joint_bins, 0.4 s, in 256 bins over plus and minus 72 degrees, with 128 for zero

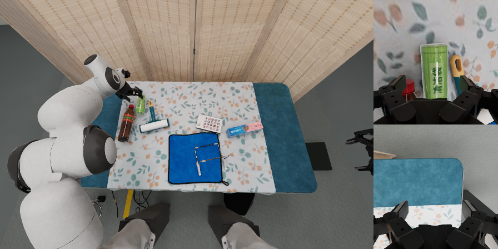R joints -13 -12 -31 -128 -7 117 5, 346 -599 310, 0 0 -100, -100 1 0, 85. L joints 9 47 4 -81 -22 123 -23, 717 343 83, 2 -26 -96, 3 -96 26, 85. Camera 221 -1 863, 39 3 -92, 3 -100 -2

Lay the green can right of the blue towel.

128 128 128 128 128 128 128 255 129 132 128 134 127 125 125 255
